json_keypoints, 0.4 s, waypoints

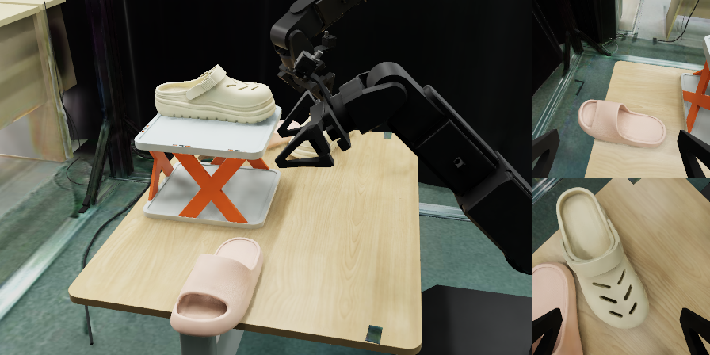R 495 -267 165, -32 -32 -89, -72 70 0, 99. L 462 276 286, 83 14 -53, 17 -99 0, 99. Camera 321 1030 653, 19 -85 -48, -98 -22 0
{"right": {"points": [533.3, -227.6, 271.3, 537.6, -308.2, 164.4, 452.2, -225.1, 164.7]}, "left": {"points": [361.5, 259.0, 350.4, 471.6, 217.4, 286.5, 451.7, 334.6, 286.4]}}

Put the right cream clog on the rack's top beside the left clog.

{"right": {"points": [523.8, -209.3, 268.3, 559.2, -284.2, 162.8, 447.2, -241.7, 163.1]}, "left": {"points": [361.7, 258.9, 350.6, 471.8, 217.4, 286.7, 451.9, 334.5, 286.7]}}
